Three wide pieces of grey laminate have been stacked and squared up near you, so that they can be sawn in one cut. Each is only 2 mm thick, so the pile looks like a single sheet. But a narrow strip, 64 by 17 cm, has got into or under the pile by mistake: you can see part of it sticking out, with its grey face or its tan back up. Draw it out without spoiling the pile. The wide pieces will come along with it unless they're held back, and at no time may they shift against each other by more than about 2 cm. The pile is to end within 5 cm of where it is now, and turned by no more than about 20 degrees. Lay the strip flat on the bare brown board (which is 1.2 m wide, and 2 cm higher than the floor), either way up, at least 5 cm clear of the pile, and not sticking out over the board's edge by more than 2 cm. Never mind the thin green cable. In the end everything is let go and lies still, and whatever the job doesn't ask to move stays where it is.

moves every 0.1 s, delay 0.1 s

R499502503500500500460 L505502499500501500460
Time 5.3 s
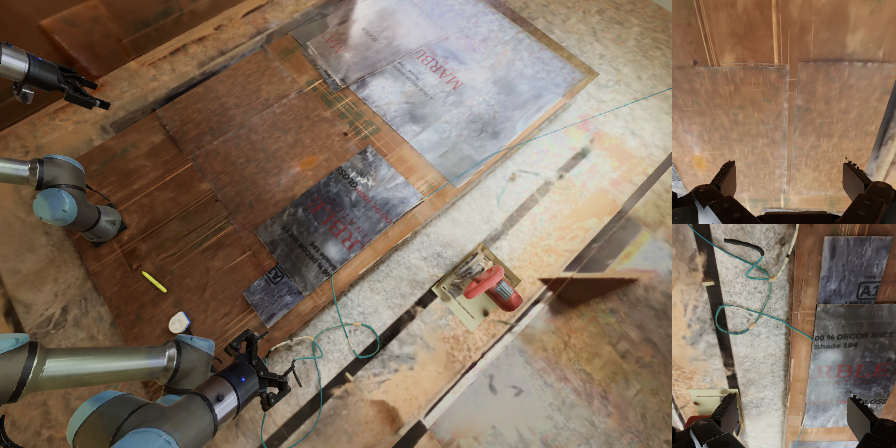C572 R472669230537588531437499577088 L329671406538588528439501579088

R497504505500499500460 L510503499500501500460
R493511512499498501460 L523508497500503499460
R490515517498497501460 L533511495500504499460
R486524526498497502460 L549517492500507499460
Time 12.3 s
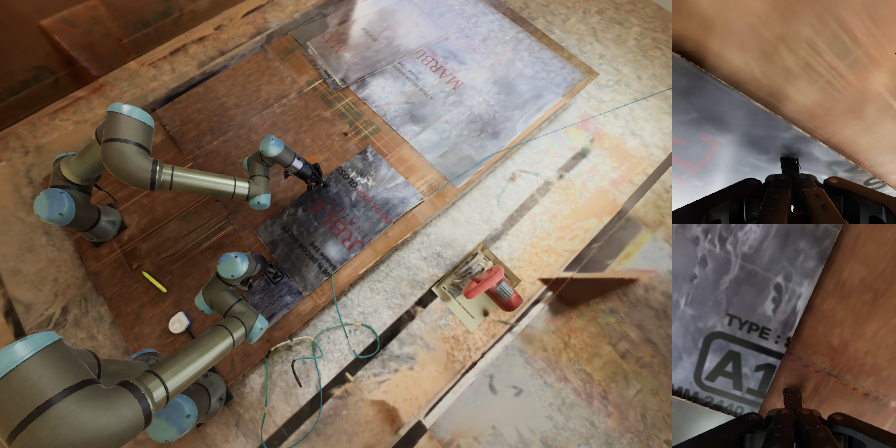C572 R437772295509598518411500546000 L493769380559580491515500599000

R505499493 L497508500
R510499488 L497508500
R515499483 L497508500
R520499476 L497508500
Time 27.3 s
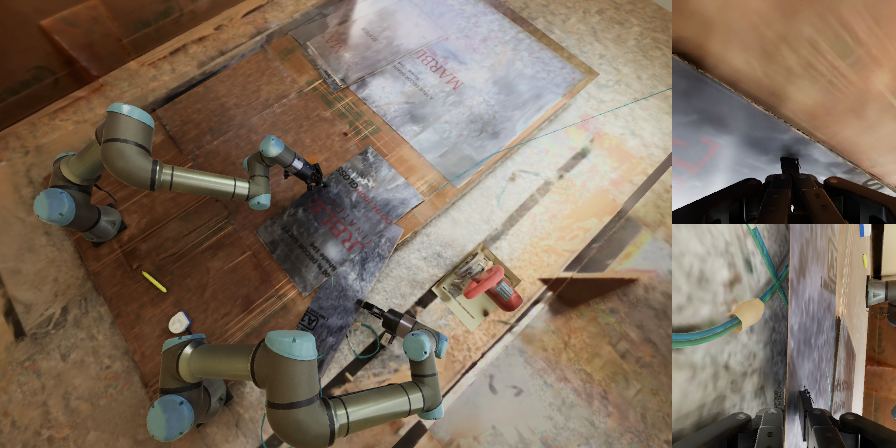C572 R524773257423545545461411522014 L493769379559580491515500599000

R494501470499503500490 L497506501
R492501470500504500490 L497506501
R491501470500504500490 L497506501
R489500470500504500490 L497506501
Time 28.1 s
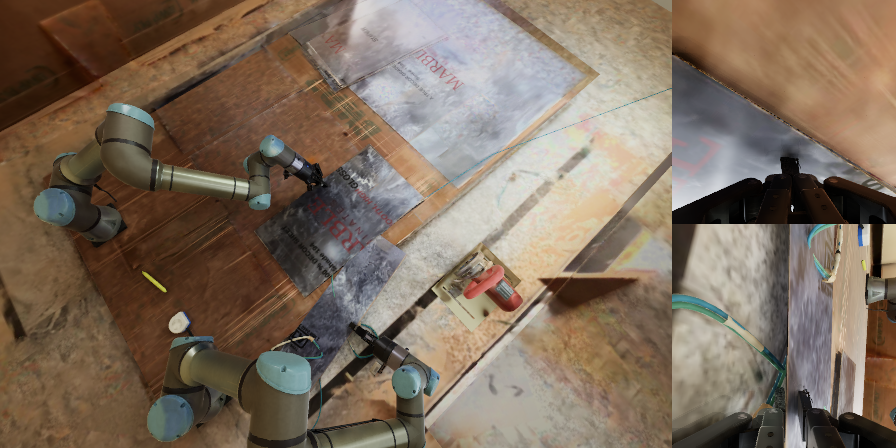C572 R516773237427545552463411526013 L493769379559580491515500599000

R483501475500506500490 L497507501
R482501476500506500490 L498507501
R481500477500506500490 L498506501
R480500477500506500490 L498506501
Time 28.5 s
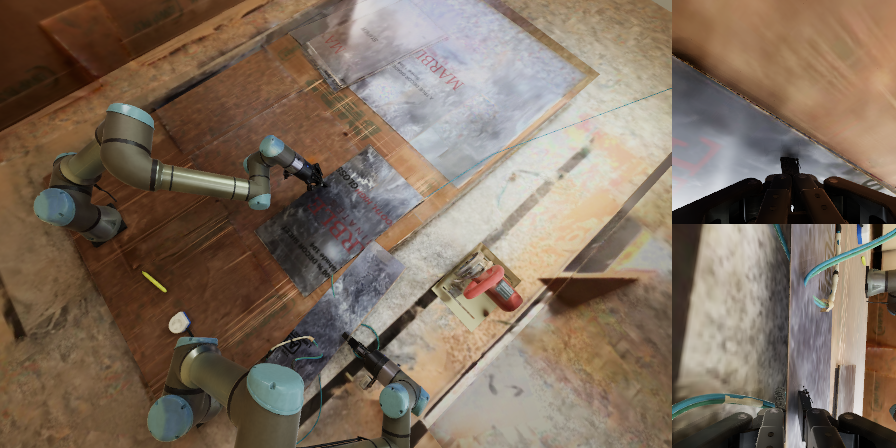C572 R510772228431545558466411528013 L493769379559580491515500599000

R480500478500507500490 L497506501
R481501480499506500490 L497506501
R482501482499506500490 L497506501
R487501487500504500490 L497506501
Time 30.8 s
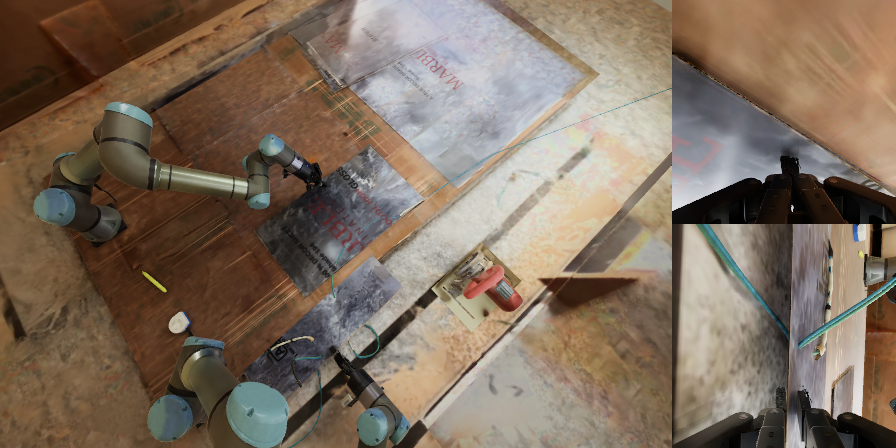C572 R499769218438545565469411532011 L491765380558581491515500599000

R497479504 L478442507500499500500
R496479505500501500490 L465437511500495501500
R495479506500501500491 L458437513499492501500
R495480507500500500492 L449441516499489501500
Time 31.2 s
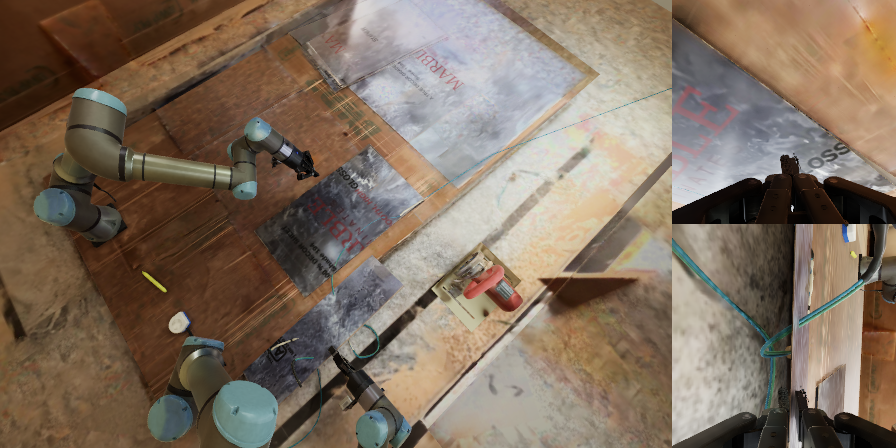C572 R498763219438545565469411532007 L482747382557582493512500599000

R495480507500500500493 L445444517499488501500
R494480507500500500494 L440451518500486502500
R493480508500500500495 L437455518500485502500
R492481509 L434461519499485502500
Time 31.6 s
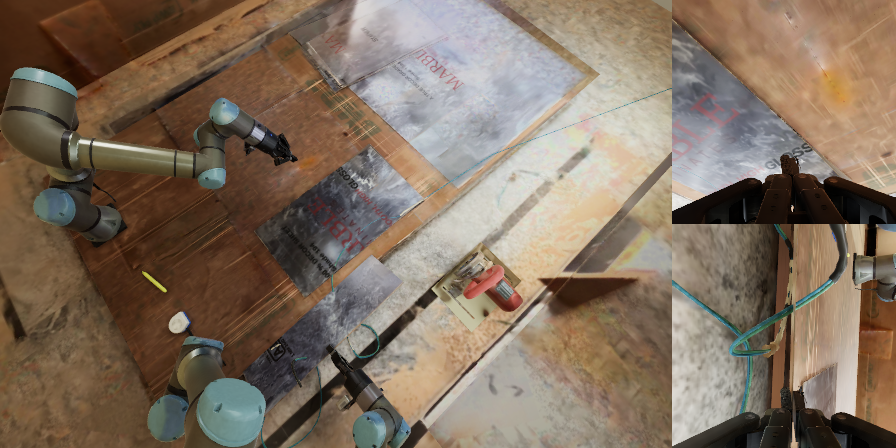C572 R496756221439545565469411532004 L462728389556583501496501600000

R492481509 L433464520499486502500
R493481508 L434470520499489502500
R493481508 L437474518500491501500
R494485507 L447481515500494500500
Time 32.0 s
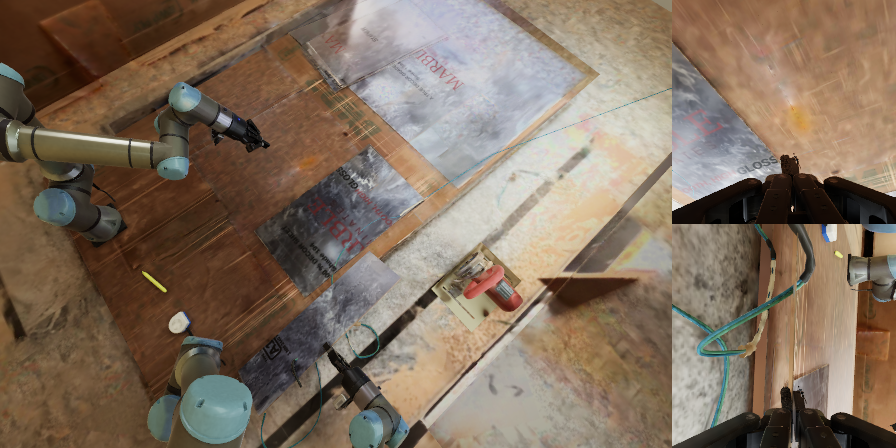C572 R494750224438545565469411532004 L438716396553585509480502598000

R495489506 L456485513500496500500
R498494504 L471490509
R499497503 L479493505
R499499502 L491496502
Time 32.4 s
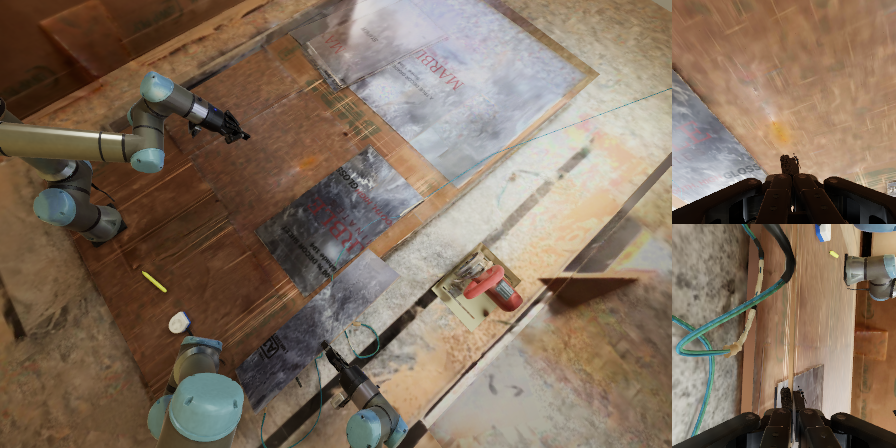C572 R492747225438545565469411532004 L424712400552585511475502597000

R500499501 L495498501
hold
R500498501
hold
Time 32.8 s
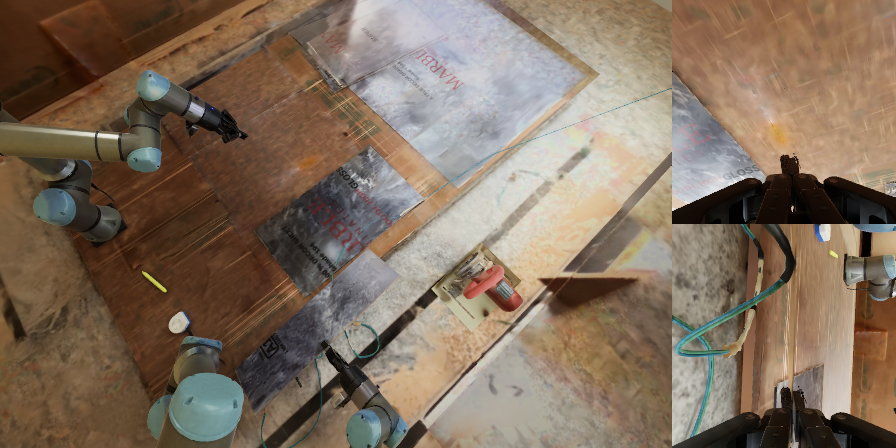C572 R492747225438545565469411532004 L422711401552585511475502597000

hold
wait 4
R501498504 L500500500500500500540
R501497509 L500500500500500500540
R502493521 L500500500500500500540
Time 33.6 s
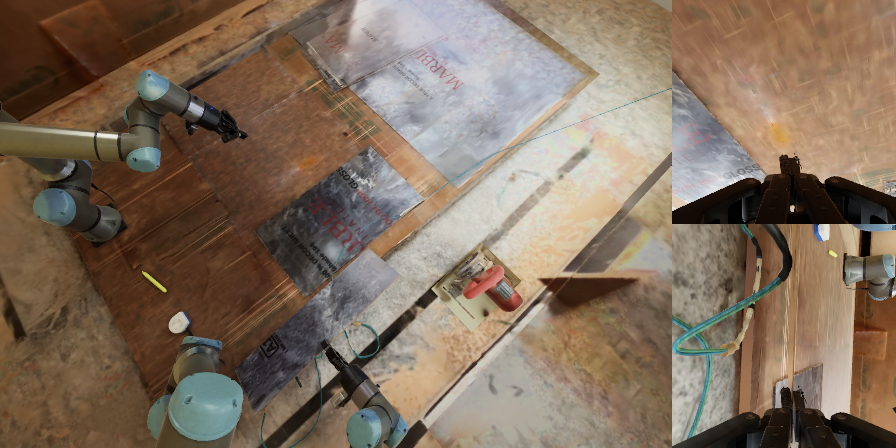C572 R492746226438545565469411532004 L422711401552585511475502597009

R502491530 L500500500500500500540
R497488545 L500500500500500500540
R492489553 L500500500500500500540
R482490565499500499496 L500500500500500500532
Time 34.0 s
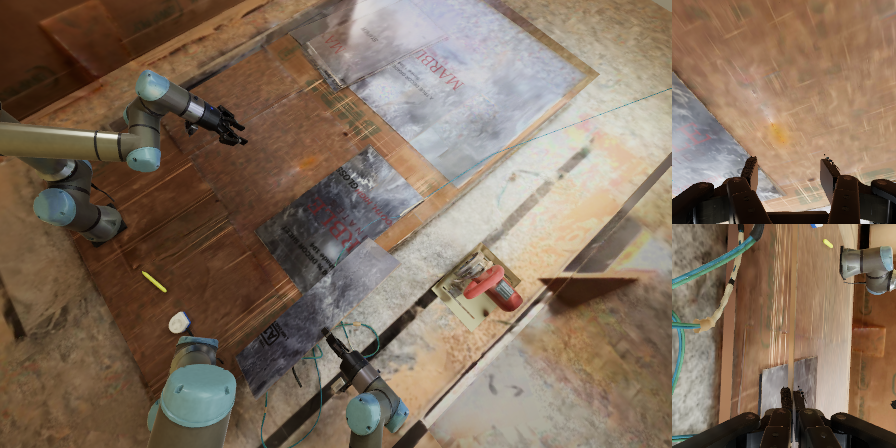C572 R492742241438545565469411532004 L422711401552585511475502597069

R475492570 L500500500500500500519
R467493573498500499496 L500500500500500500505
R464495571
R461496569498500498496
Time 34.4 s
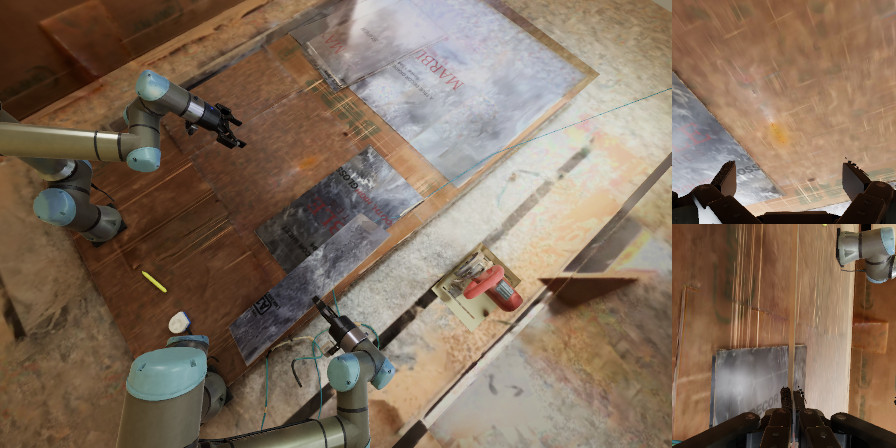C572 R482739267439547564468412534004 L422711401552585511475502597087

R459497568
R457498567498501498496
R456499567498501499496
R455499566498500498496
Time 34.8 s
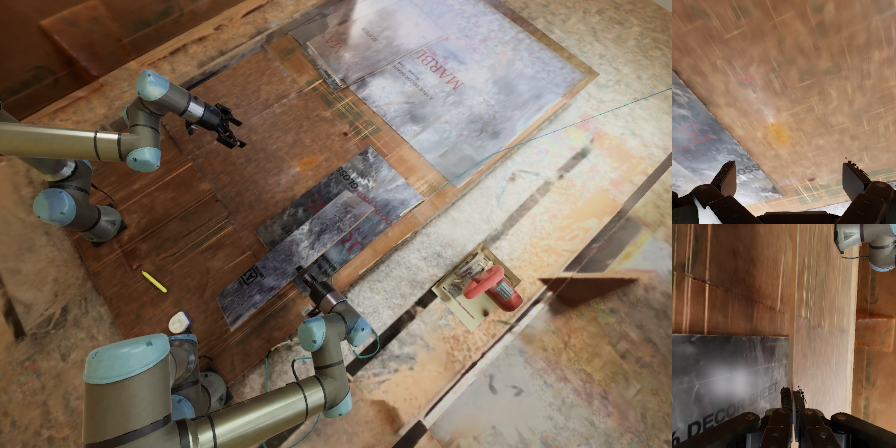C572 R469738289440549563466413536004 L422711401552585511475502597087

R454499566498500498496
R453500565
R452501565498500499496
R452502564498500499496
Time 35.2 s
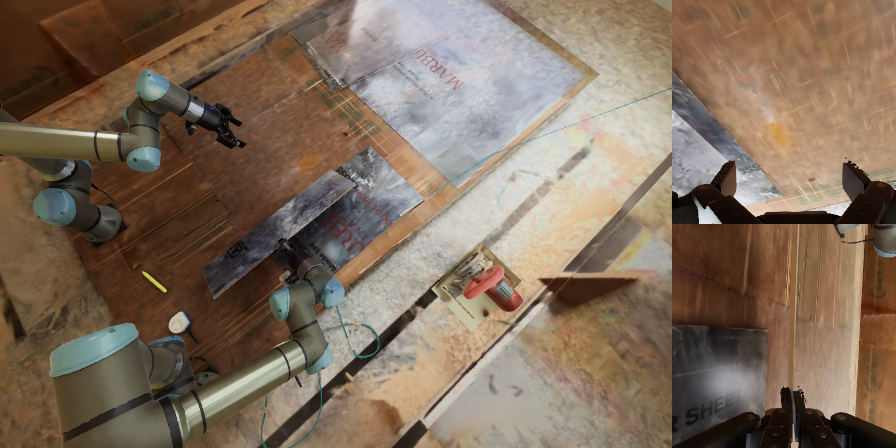C572 R452737313442552562464415538004 L422711401552585511475502597087

R451503563497500498496
R451504563
R451505563
R453506561499500499496
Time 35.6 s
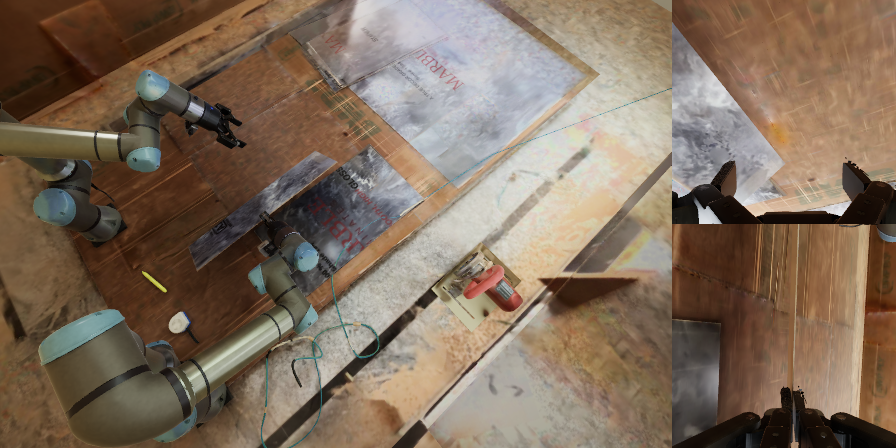C572 R435738337443555561462417540004 L422711401552585511475502597087

R454507558
R459509551
R463510545499500500496
R471512536
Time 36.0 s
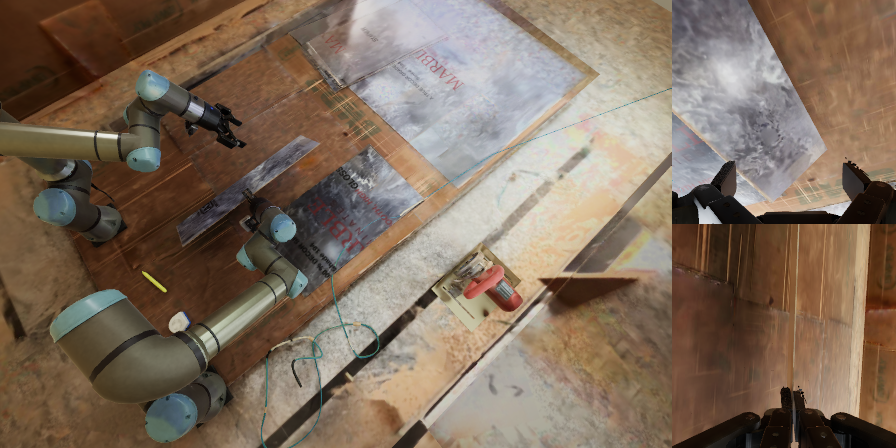C572 R419740357444556561461417540004 L422711401552585511475502597087

R476513530
R486519519
R491524512
R501529500
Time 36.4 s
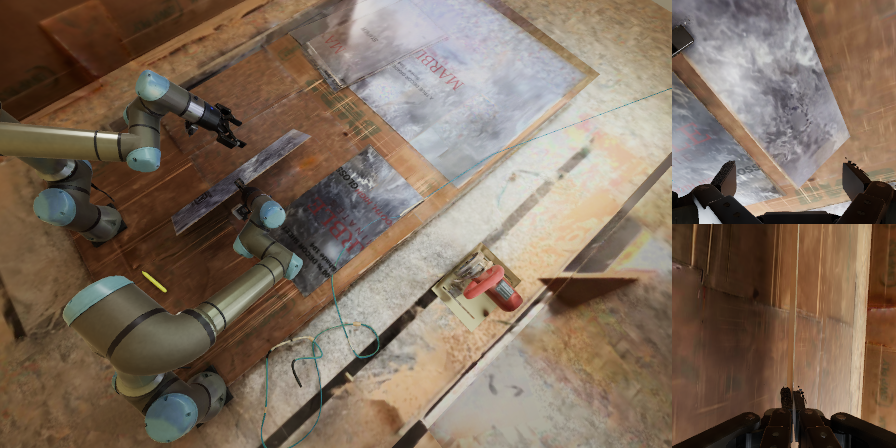C572 R411745367444556560461417541004 L422711401552585511475502597087

R506529494
R510529490
R510530490
R508531491
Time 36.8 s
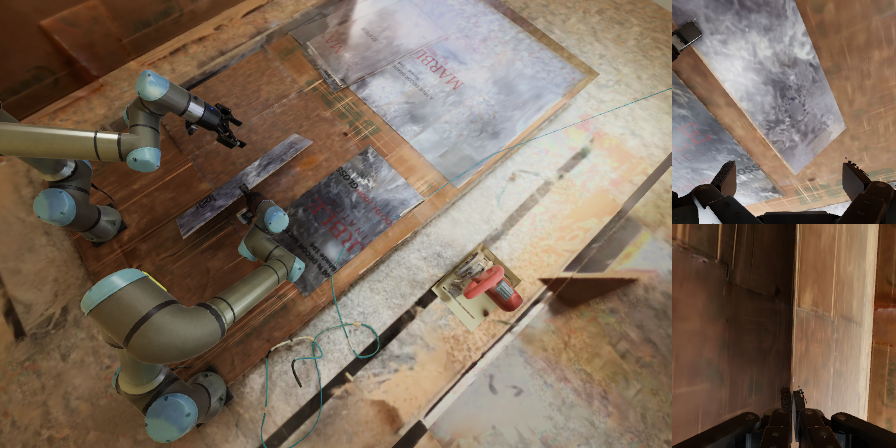C572 R413754366443556560461417540005 L422711401552585511475502597087

R506531492499501500494
R504526495499501500493
R503522496499500500492
R503517497499500500490
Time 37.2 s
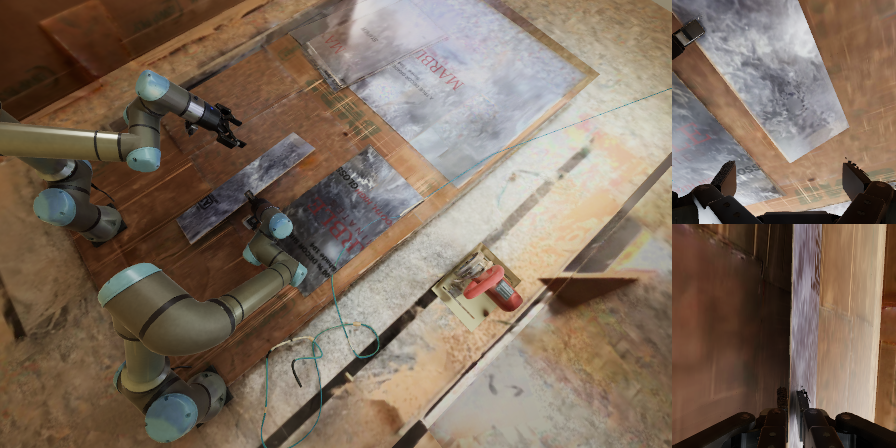C572 R414763364444556561461417541010 L422711401552585511475502597087

R502514497499500500490
R502509498499500500489
R501507498
R501505498
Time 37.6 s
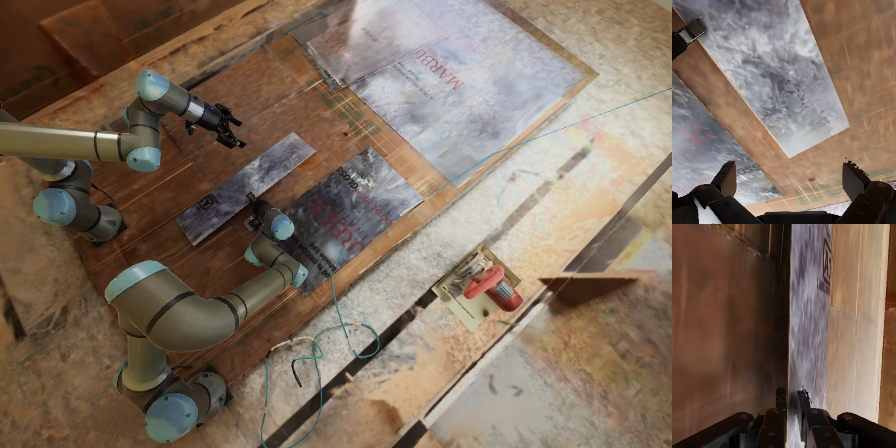C572 R415766364444557560461418541011 L422711401552585511475502597087

R501504499
R501504499
R501504499
R501503499
R501502499
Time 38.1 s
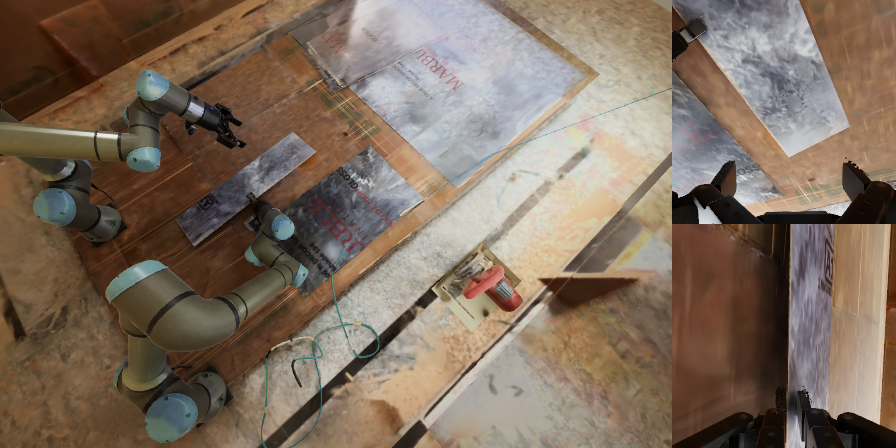C572 R415767363444557560461418541012 L422711401552585511475502597087

hold
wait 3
R503502497500500500514
R505503494500500500507
R512502487500500500507
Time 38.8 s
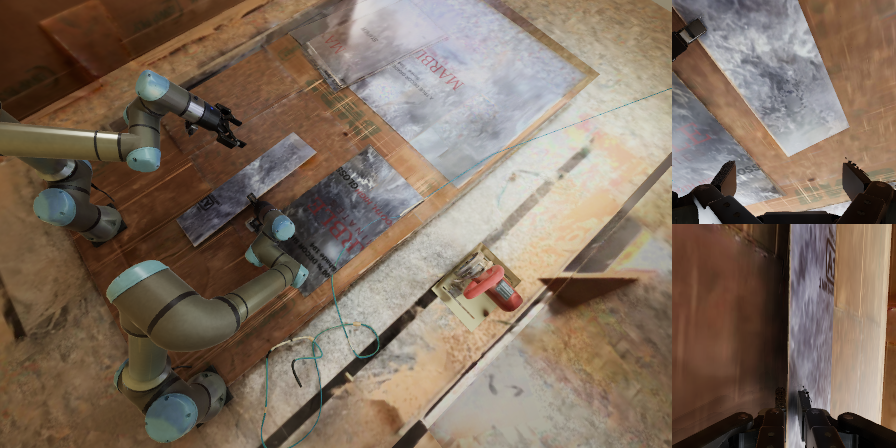C572 R416768363444557560461418542015 L422711401552585511475502597087

R515499484
R521491479
R523485476
R524469476
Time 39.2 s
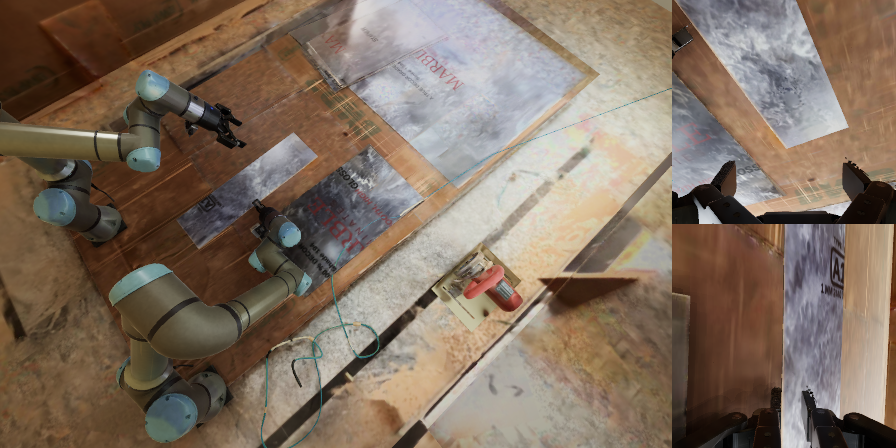C572 R422768356444558559461418542019 L422711401552585511475502597087

R522457478
R516445484
R511443488
R506448495
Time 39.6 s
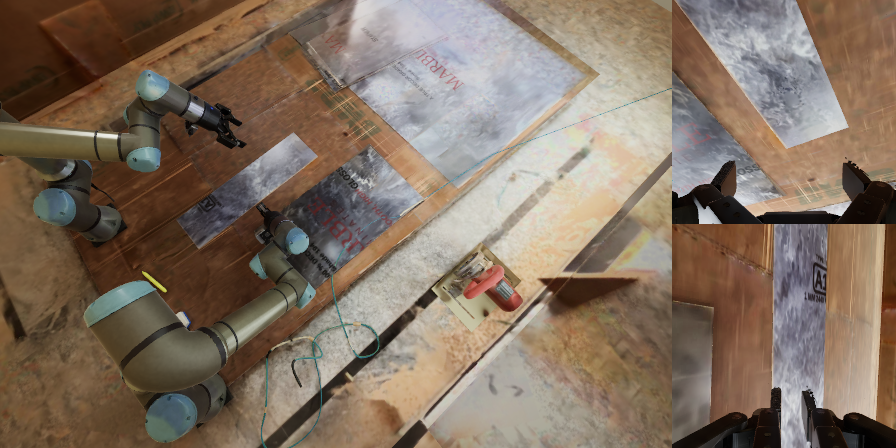C572 R429754348444557559461418542019 L422711401552585511475502597087

R504456498
R502470500
R501478500
R501488501
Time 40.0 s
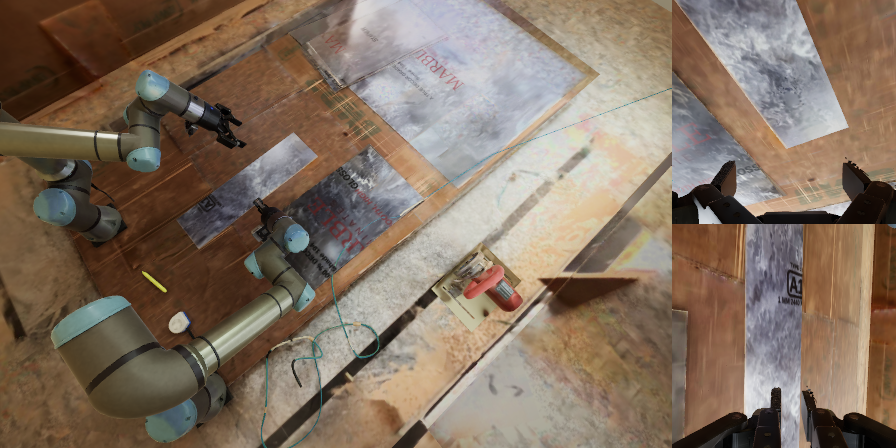C572 R430740347444557559461418542019 L422711401552585511475502597087

R501493501
R500496501
R500496501
R500496501
R500496501
R500497501
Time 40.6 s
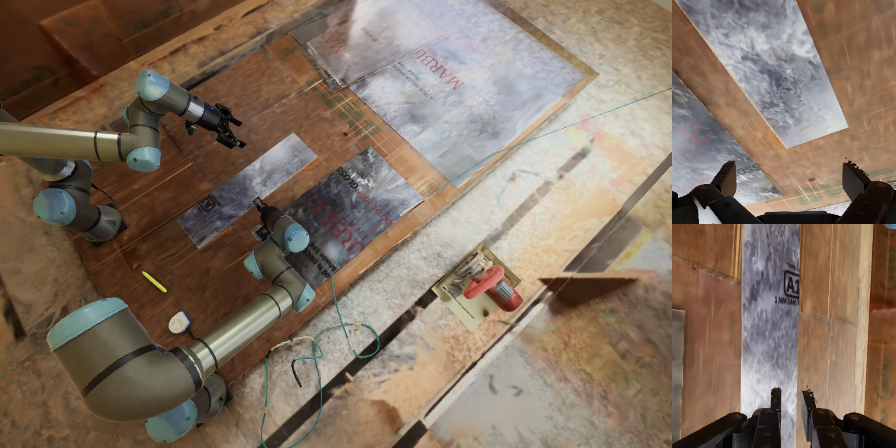C572 R430739346444557560461418542019 L422711401552585511475502597087

R500498501
hold
hold
hold
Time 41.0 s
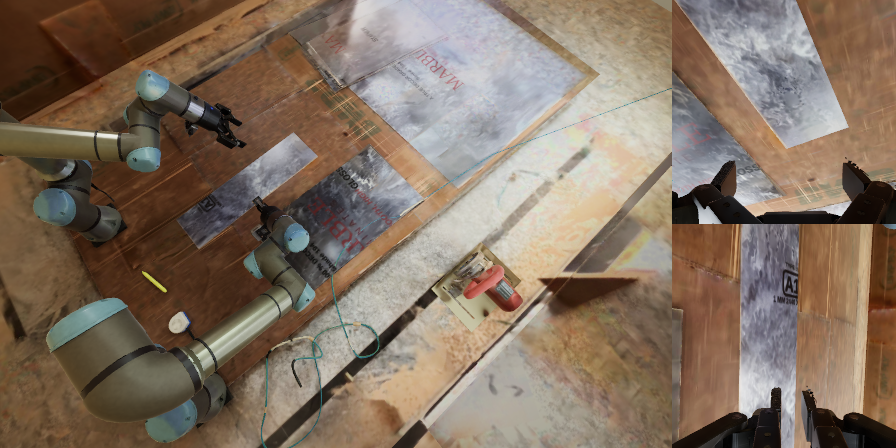C572 R431738347444557560461418542019 L422711401552585511475502597087

hold
hold
hold
hold
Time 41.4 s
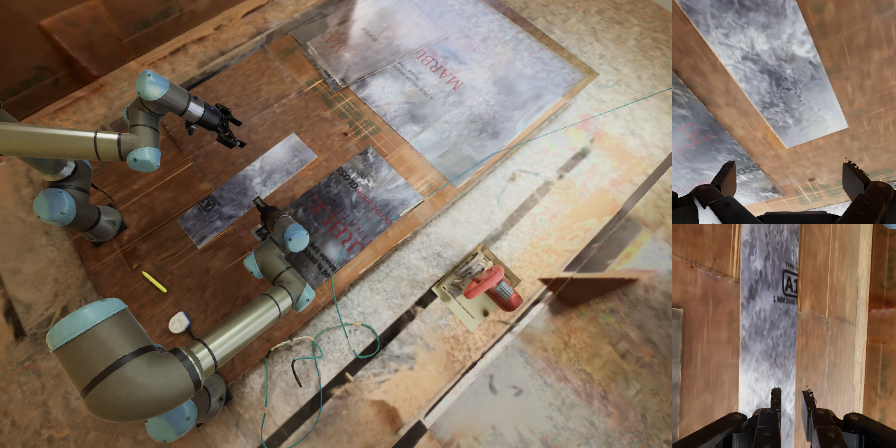C572 R431738347444557560461418542019 L422711401552585511475502597087

hold
hold
hold
hold
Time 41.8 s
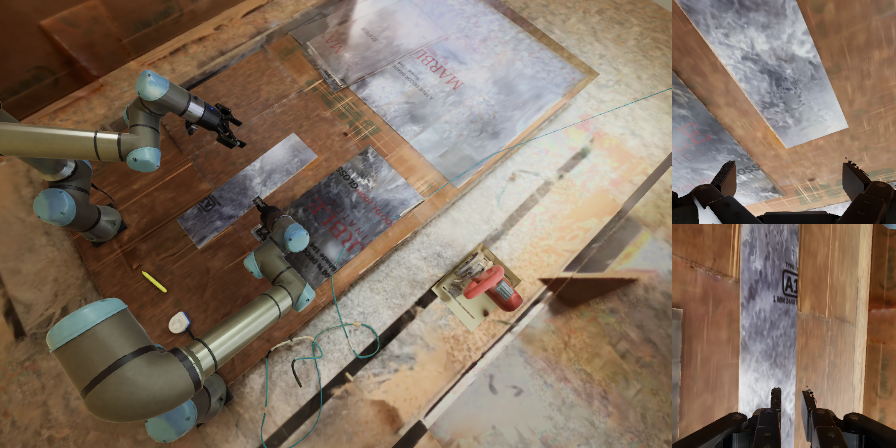C572 R431738347444557560461418542019 L422711401552585511475502597087

hold
hold
hold
hold
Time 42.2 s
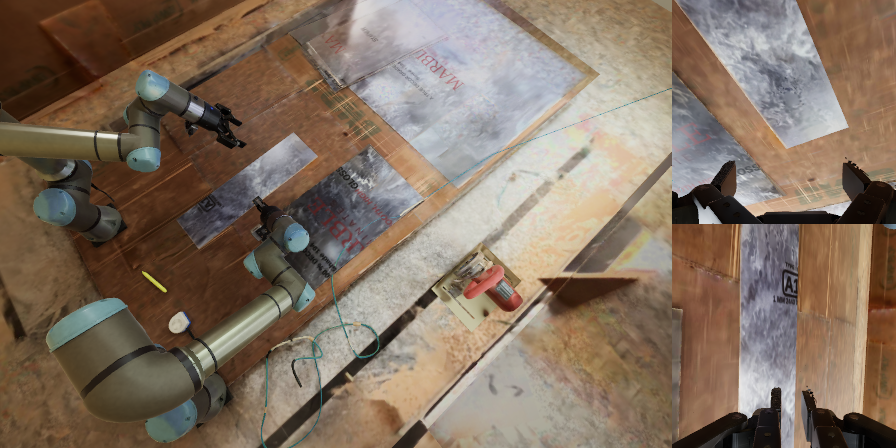C572 R431738347444557560461418542019 L422711401552585511475502597087

done
